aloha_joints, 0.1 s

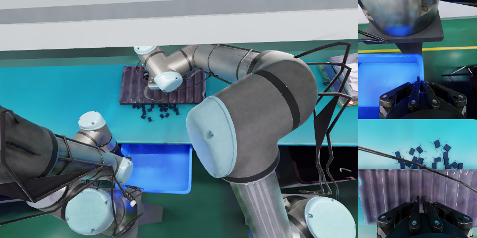R joints 123 -52 90 -134 -95 33, 524 175 27, 15 0 -99, 0 100 0, 12. L joints 71 -80 162 -155 -100 -17, 161 339 -72, -34 -6 -94, 1 100 -7, 5. Camera 2 3 867, 38 10 -92, 4 -99 -9
[1.232, -1.393, 2.831, -2.698, -1.748, -0.292, 0.06, 2.154, -0.915, 1.565, -2.340, -1.655, 0.583, 0.13]

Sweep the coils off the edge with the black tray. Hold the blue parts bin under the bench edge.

[1.232, -1.392, 2.831, -2.698, -1.748, -0.293, 0.00, 2.172, -0.949, 1.621, -2.373, -1.659, 0.601, 0.00]
